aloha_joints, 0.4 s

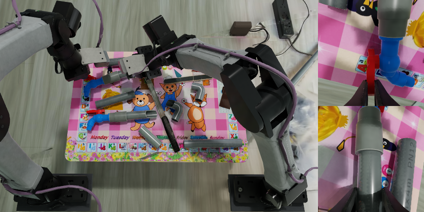R joints 38 137 94 -16 -33 -71, 374 94 23, 0 70 -72, 88 34 34, 27. L joints -9 113 77 -56 2 59, 342 247 54, -5 -4 -100, -93 -37 6, 7. Camera 55 7 715, 27 0 -96, 0 -100 0
[-0.165, 1.973, 1.346, -0.983, 0.042, 1.030, 0.08, 0.655, 2.382, 1.639, -0.287, -0.583, -1.248, 0.30]

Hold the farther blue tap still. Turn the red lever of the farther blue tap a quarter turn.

[-0.327, 2.187, 1.645, -1.321, -0.260, 0.822, 0.03, 0.663, 2.380, 1.637, -0.292, -0.583, -1.250, 0.26]
